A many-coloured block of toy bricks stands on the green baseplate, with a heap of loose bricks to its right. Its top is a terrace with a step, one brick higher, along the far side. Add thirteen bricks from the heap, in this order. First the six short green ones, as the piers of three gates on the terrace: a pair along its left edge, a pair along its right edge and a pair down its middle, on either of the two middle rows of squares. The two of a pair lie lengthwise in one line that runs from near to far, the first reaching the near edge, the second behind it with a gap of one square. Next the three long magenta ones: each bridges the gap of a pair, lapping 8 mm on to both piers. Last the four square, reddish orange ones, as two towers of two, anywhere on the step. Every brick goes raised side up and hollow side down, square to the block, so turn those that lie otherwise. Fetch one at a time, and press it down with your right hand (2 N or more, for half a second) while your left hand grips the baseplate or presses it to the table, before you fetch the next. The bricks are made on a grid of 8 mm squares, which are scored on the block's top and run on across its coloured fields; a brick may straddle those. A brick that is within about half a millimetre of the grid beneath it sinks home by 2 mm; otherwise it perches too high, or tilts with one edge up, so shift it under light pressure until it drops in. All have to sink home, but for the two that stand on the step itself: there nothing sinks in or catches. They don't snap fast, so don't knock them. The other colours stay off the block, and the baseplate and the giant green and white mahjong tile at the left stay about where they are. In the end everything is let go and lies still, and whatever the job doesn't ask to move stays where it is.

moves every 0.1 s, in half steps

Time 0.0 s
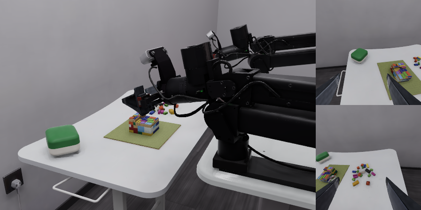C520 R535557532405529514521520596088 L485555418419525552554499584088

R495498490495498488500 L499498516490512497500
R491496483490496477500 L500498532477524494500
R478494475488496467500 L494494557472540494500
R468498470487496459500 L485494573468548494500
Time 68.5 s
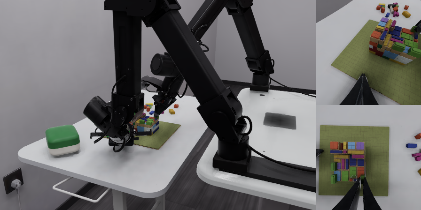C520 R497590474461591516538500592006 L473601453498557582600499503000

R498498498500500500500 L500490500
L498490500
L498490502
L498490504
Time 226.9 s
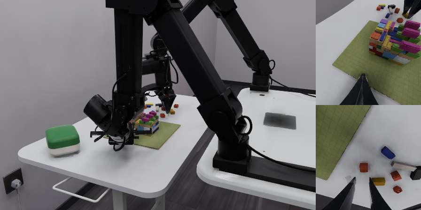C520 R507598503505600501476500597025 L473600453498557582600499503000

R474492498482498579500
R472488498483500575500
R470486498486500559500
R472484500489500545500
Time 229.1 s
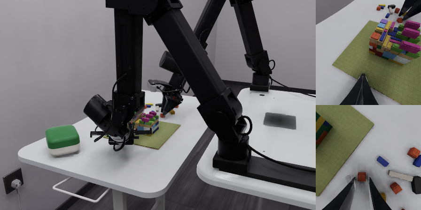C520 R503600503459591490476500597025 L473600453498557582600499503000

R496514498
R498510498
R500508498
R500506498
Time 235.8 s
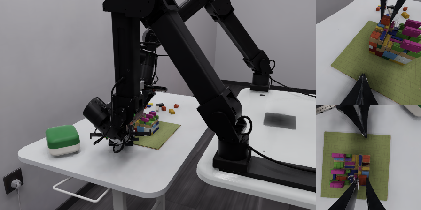C520 R482588477485591460406500535014 L473601453499556583600499502000

R500502502 L500492498
R496500500500500502500 L498490500
L498492500
L496492502
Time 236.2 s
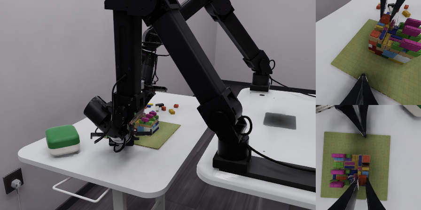C520 R482588476485590460406500535014 L473601452498557582600499503000

L496492502
L496492502
L496492502
L498492502
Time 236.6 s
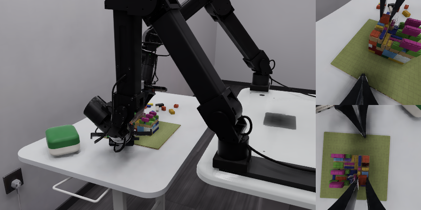C520 R482588476484590460406499535014 L473601452498557582600498503000

L498492504
L496492504
L496492504
L498494504
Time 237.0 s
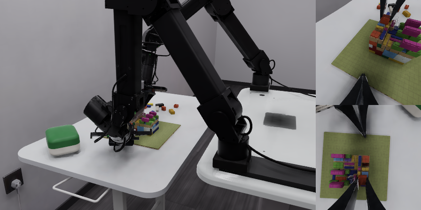C520 R482588476484590460406499535014 L473601452498557582600499503000

L500496504
L500496502
L500496502
hold
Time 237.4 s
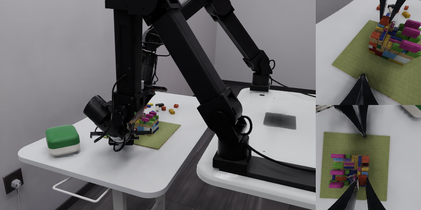C520 R482588476484590460406499535014 L473601453498557582600499503000

hold
hold
R502500500500500500514
R502500500500500500511
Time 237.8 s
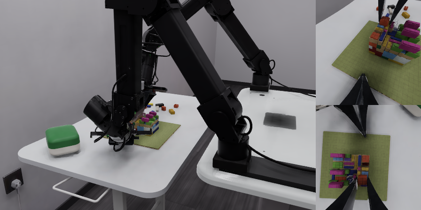C520 R482589477484591461406499535022 L473601453498556583600499503000

R500492500500500500506
R498484498
R500478498
R500474498
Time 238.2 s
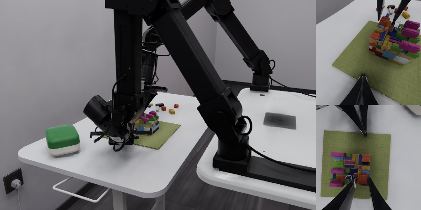C520 R482588477485591461406500535025 L473601453498556583600499503000

R502470504500502500500
R503470510502504500500
R516484535508510497500
R526496558512516495500
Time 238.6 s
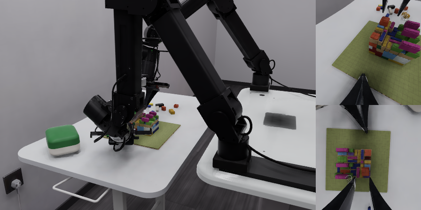C520 R485586481486593465407500537025 L473601453498556583600499503000

R538512586517524491500
R545522599521528490500
R548528605523528488500
R546528607525530488500
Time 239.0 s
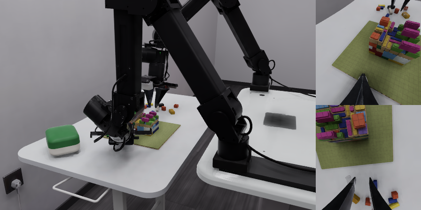C520 R495592500490598482415501552025 L473601453498556583600499503000

R543526599523528488500
R543522593519526489500
R531514568513520491500
R521508549510514493500
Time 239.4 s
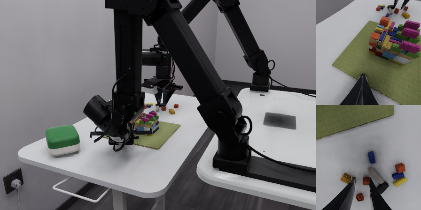C520 R502597516495600495423500564025 L473601453498556583600499503000

R510500523506508498500
R505498508
R502494500
R500494500
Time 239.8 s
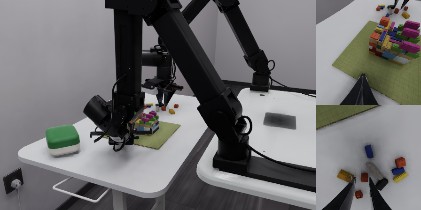C520 R503597518496600497424499565025 L473601453498556583600499503000

R500494498
R500494498
R500496500
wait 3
R500500500513500487500
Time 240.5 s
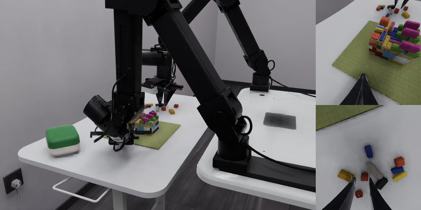C520 R503596518497600498425499566025 L473601453498556583600499503000

R500502500528502474500
R504506500541502461500
R512508505549504452500
R517506509545504457500
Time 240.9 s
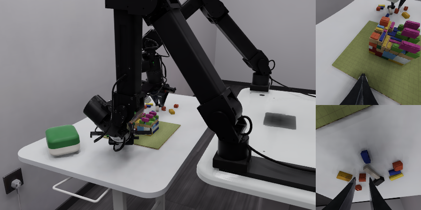C520 R500597517518596521425499566025 L473601453498556583600499503000

R519504511538504463500
R519510515523502478500
R519518517511502489500
R513520513
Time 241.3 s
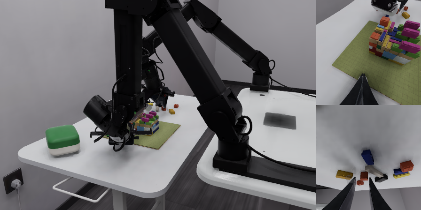C520 R503599518529590533426500567025 L473601453498556583600499503000

R509522511
R505516510
R503510508
R502508506
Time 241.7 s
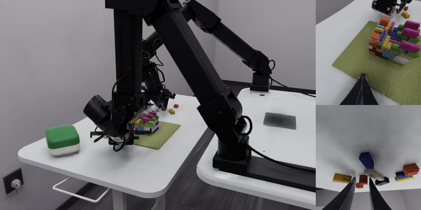C520 R503601519529590532426500567025 L473601453498556583600499503000

R504506506
R504506506
R502504506
R502504504
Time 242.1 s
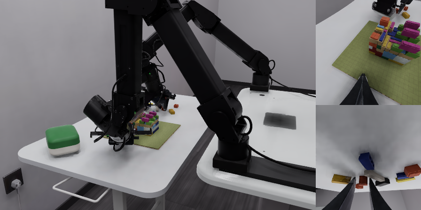C520 R504601520530590533426500567025 L473601453498556583600499503000

hold
hold
hold
R500500500500498500484
R500500500500498500484
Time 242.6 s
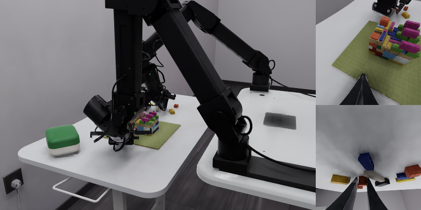C520 R504601520530589534426500567016 L473601453498556583600499503000

R500500500500500500492
R500500500500500500495
R500500500500500500495
R500500500500500500495
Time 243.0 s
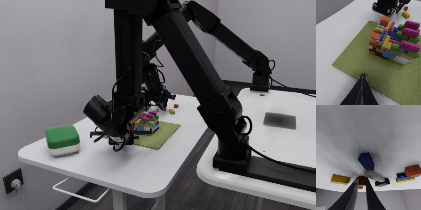C520 R504601520530589534426500567015 L473601453498556583600499503000

R500492500500500500505
R500486500
R502478498496500502500
R500468496494500506500
R501468484481502517500
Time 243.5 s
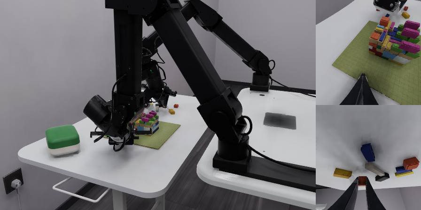C520 R505598520528591532426500567015 L473601453498556583600499503000

R504472474468502528500
R501476460453502541500
R497478452446502552500
R494478448440502558500
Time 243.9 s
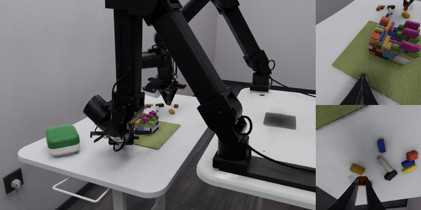C520 R509594514505600505427500569015 L473601453498556583600499503000

R492478446438500561500
R490476443438500563500
R488472443438500564500
R486470443439500566500
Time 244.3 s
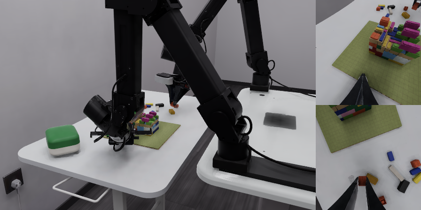C520 R512592505471591470428500570014 L473601453498556583600499503000

R486468443439500566500
R486480447440502562500
R487490451444502560500
R485502461457500549500
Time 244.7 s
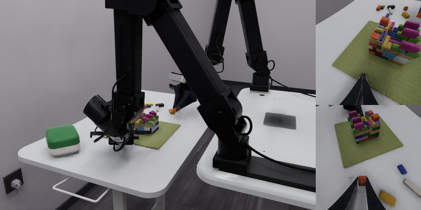C520 R514594497445563445430502572014 L473601453498556583600499503000

R484504471469500540500
R483500483482500527500
R487498491489498519500
R490502495493496513500
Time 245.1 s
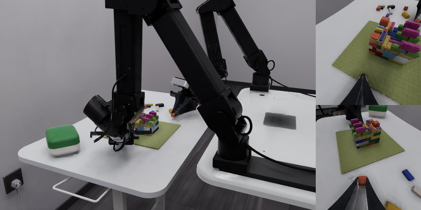C520 R512598495437550440431500572014 L473601453498556583600499503000

R496508494494496506500
R496508494496498506500
R498508494496498504500
R498504496496498504500
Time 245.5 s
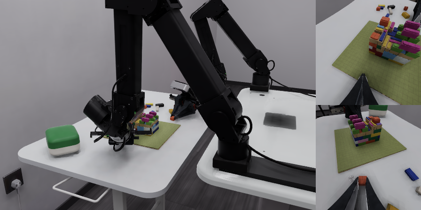C520 R512601495436548439431499572014 L473601453498556583600499503000

R500504496
R502504498
R502504500
R504504500
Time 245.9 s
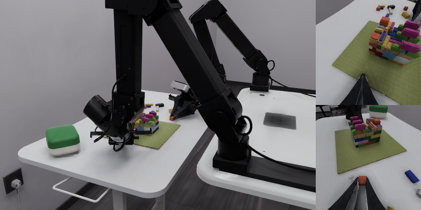C520 R511601494436546439430498571014 L473601453498556583600499503000

R504504500
R504504500
R504504500
R502504500
hold
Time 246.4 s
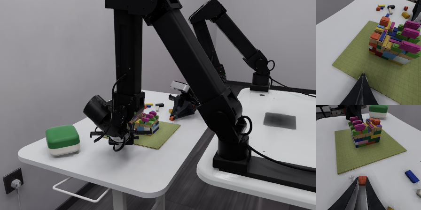C520 R511601494436546438430499572014 L473601453498556583600499503000

hold
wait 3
R502502500500500500514
R502502500500500500511
R500496498500498500506
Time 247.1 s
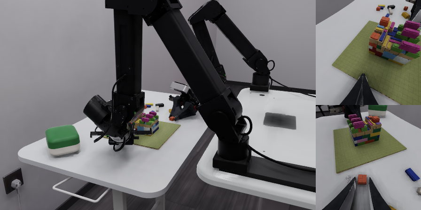C520 R511602495436547439431499572025 L473601453498556583600499503000

R500496498
R502496498
R500496498
R500490500
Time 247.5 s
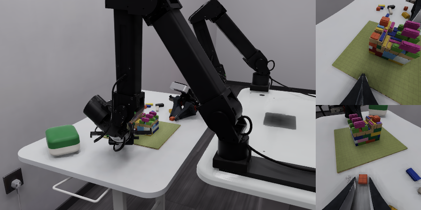C520 R512602494437548439430500572025 L473601453498556583600499503000

R500486500
R498478500
R494472502
R494470502
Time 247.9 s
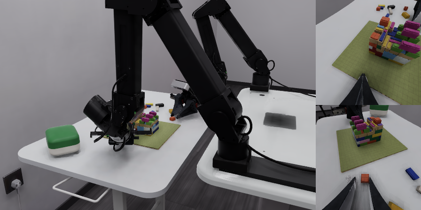C520 R513599494438549439430501572025 L473601453498556583600499503000

R496470502502500504500
R494474502512500493500
R494480504519500483500
R498496504534502468500
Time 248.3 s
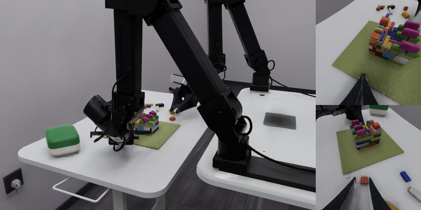C520 R512595495442558443430500572025 L473601453498556583600499503000

R502506504543502457500
R506510506547502453500
R511512509545502453500
R509510509536502463500
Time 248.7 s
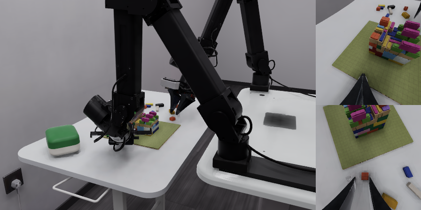C520 R513596495462585463430500571025 L473601453498556583600499503000

R505504510526502474500
R501502508513502487500
R498498504506502498500
R492496501
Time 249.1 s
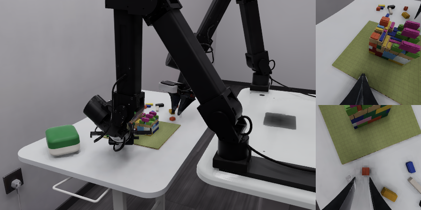C520 R515597496471591471430500571025 L473601453498556583600499503000

R490494501
R488494501
R488494501
R488492499
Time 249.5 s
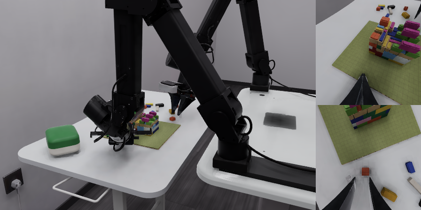C520 R514597496470591471430500571025 L473601453498556583600499503000

R492494501
R494496500
R498498500
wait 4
R496510498
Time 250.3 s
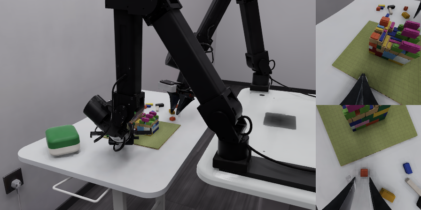C520 R513597496469590471430499571025 L473601453498556583600499503000

R494520498500502498500
R494522496
R494518496
R494514494
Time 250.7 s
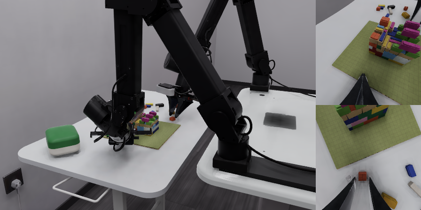C520 R512600495469591471431499572025 L473601453498556583600499503000

R496514494
R498510496
R500506496
R500504496
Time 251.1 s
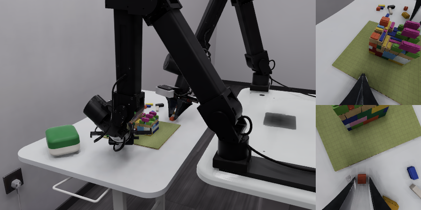C520 R511601495469591471431499572025 L473601453498556583600499503000

R500504498
R502504498
R502504498
hold
hold
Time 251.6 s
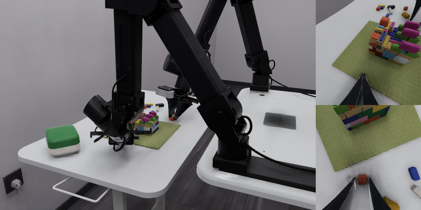C520 R512601495469591471431499572025 L473601453498556583600499503000

hold
hold
R500500500500500500485
R500500500500500500485
R500500500500500500491
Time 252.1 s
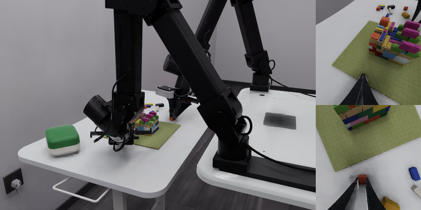C520 R512601495469591471431500572015 L473601453498556583600499503000

R500500500500500500495
R500500500500500500495
R500500500500500500495
R500496500500500500505
R500492500
R498484498
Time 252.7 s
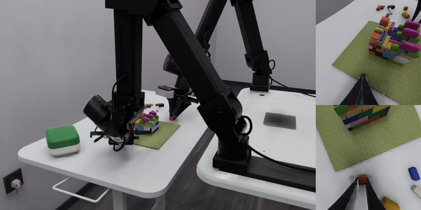C520 R511601495469591471431500572014 L473601453498556583600499503000

R494476496500498500500
R479460483498490500500
R466450474498484498500
R449432455498474496500
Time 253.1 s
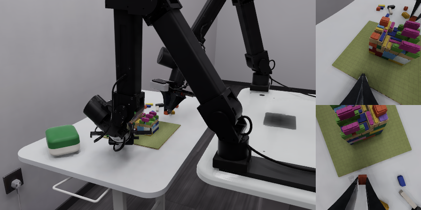C520 R504593491470590469427499568014 L473601453498556583600499503000

R442424446498468494500
R440432442497464492500
R442442442499462492500
R442468444499464492500
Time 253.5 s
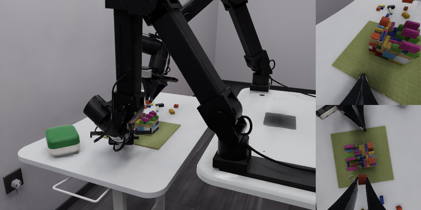C520 R488580480478590463414500552014 L473601453498556583600499503000

R444490444499464490500
R461518457499470490500
R476530468497478492500
R493526482497486492500
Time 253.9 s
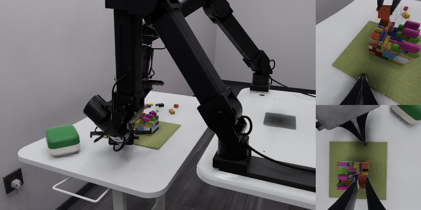C520 R479583472488591460408504538015 L473601453498556583600499503000

R499516492498492494500
R504510496498496496500
R504510496
R504506498
